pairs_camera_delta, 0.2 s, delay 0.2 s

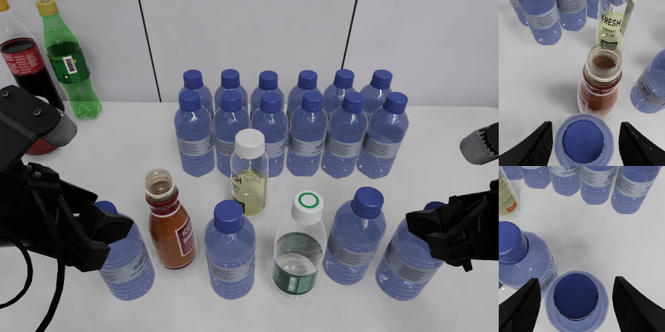R 203 51 360, -23 4 97, 94 -23 24, 53. L -155 50 358, 38 16 91, 81 41 -41, 52. Camera 440, 1 -72 -70

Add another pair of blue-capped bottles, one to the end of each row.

R: position x=-2 y=+3 z=+2 rotation rx=-1.2 ry=+0.0 rz=-0.1 grip=-4 | L: position x=+0 y=+0 z=+0 rotation rx=+0.0 ry=+0.0 rz=-0.1 grip=-3
